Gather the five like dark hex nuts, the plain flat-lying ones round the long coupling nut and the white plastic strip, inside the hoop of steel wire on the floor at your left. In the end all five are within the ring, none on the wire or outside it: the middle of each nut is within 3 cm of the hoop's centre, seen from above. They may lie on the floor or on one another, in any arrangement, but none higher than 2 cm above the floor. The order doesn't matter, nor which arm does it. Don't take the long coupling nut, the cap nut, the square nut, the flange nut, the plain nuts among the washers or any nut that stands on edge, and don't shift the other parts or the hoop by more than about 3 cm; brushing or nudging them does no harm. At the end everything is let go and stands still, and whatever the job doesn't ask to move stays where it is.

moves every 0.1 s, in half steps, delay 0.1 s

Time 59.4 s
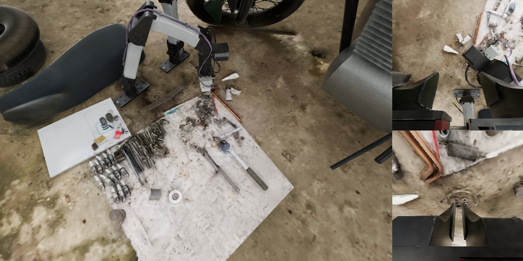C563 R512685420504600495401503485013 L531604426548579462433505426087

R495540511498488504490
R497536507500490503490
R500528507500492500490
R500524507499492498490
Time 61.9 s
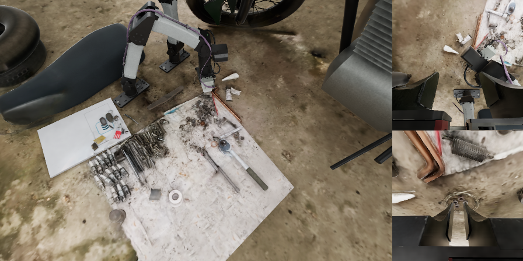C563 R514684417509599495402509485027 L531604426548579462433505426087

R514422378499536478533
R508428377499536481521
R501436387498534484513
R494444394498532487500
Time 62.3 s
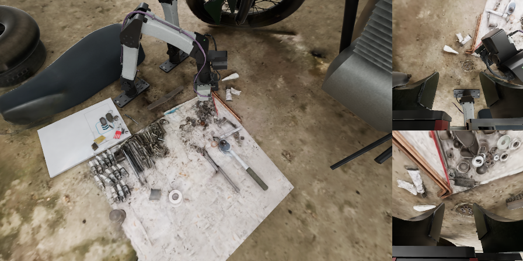C563 R515678398515599493401515504059 L531604426548579462433505426087

R494452419498524490500
R493456439498518490500
R497458465498512490500
R501456480498506490500
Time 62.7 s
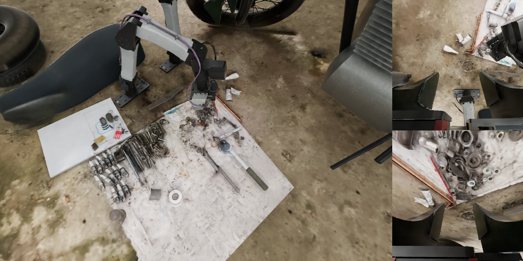C563 R514677387515599491402516514060 L531604426548579462433505426087

R501458487498504490500
R502460489498504490500
R502460489498504490500
R502460489498504490500
R500464490497504492500
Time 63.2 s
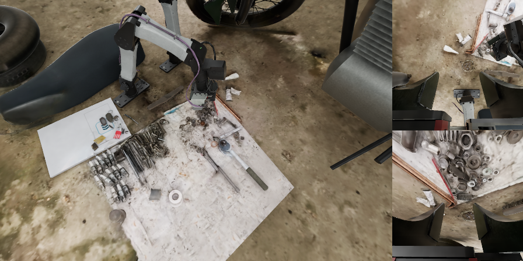C563 R514674387517598490403518515060 L531604426548579462433505426087

R500478493
R498494497
hold
hold
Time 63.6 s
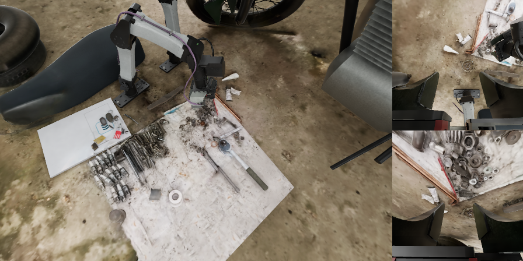C563 R514672386519598490403521515060 L531604426548579462433505426087

hold
hold
R503498498
R503498498
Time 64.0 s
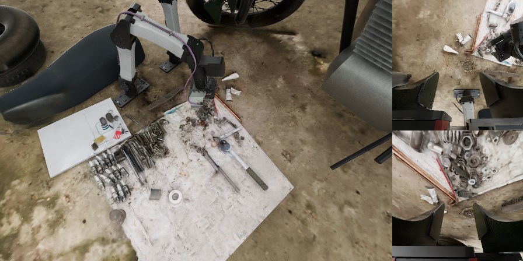C563 R514672386518598490403520515060 L531604426548579462433505426087

R504500499
hold
hold
hold
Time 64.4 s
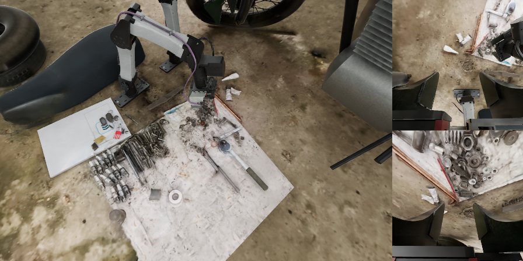C563 R514671386519598489403520515060 L531604426548579462433505426087

hold
hold
hold
hold
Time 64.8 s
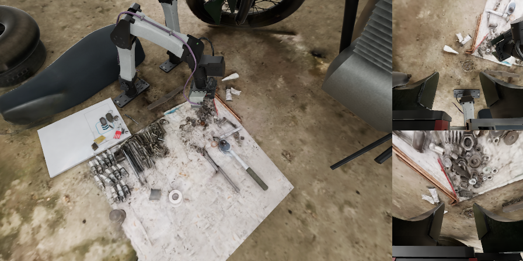C563 R514671386519598489403520516060 L531604426548579462433505426087

hold
hold
hold
hold
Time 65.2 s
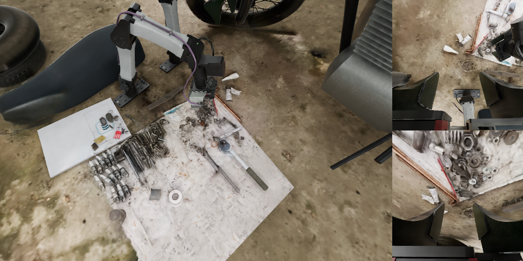C563 R514671386519598489403520516060 L531604426548579462433505426087

hold
hold
hold
hold
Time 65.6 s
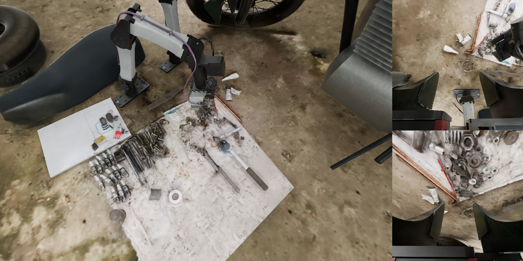C563 R514671386519598489403520516060 L531604426548579462433505426087

done
